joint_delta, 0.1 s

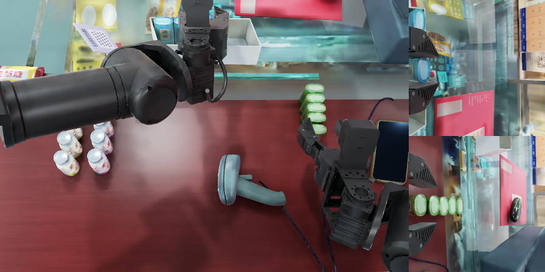R joints -31 -75 64 -134 -84 0 -60, 468 -260 115, 81 -5 -58, -6 -100 0, 55. L joints 85 163 69 -82 122 -3 58, 682 -19 192, 82 -1 -58, -2 -100 0, 39. Camera 149 2 868, 37 -3 -93, -1 -100 2

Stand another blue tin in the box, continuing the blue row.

R500500500500500500500501 L503501498505498498498489
